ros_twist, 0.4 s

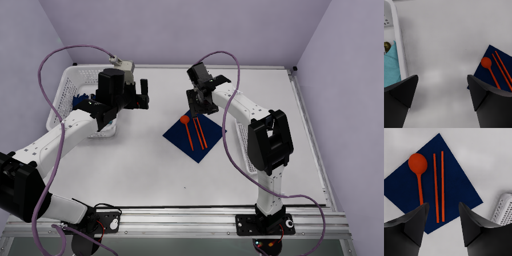R 407 -91 103, 44 10 -89, 24 -97 0, 49. L 408 154 205, 84 -18 -51, -16 -98 7, 86. Camera -135 -37 869, 52 -2 -85, -1 -100 1

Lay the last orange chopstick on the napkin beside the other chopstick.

finished: true
